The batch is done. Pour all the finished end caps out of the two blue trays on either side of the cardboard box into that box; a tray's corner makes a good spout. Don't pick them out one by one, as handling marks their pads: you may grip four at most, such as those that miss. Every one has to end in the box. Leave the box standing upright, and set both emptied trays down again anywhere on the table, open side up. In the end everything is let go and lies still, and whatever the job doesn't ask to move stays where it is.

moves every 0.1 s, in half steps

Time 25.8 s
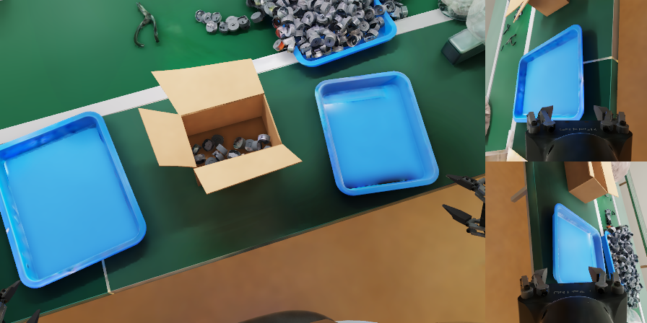C569 R600725326446556562491422562069e651631206 L403723276509567573532568434070e426629144

done
